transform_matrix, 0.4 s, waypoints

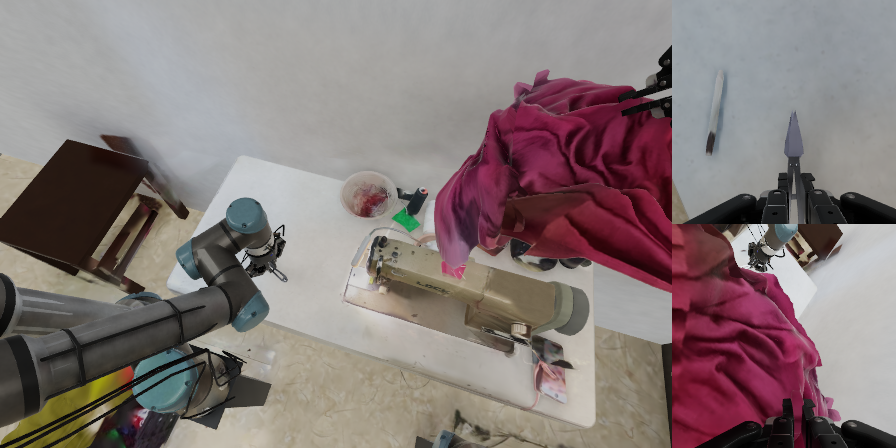R 449 -191 715, 33 41 -85, 68 52 52, 10. L 334 312 65, 0 0 -100, 93 -37 0, 13. Camera 71 35 996, 43 14 -89, 30 -95 0
right matrix: -0.657 0.675 0.334 0.449 0.746 0.521 0.414 -0.191 0.105 0.522 -0.847 0.715; gripper: 0.010
left matrix: 0.373 0.928 -0.001 0.334 0.928 -0.373 0.001 0.312 0.000 -0.001 -1.000 0.065; gripper: 0.013

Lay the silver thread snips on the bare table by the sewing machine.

right matrix: -0.658 0.675 0.335 0.449 0.746 0.522 0.414 -0.190 0.105 0.522 -0.846 0.715; gripper: 0.000
left matrix: 0.160 0.987 0.002 0.241 0.987 -0.160 -0.001 0.140 0.000 0.002 -1.000 0.076; gripper: 0.001
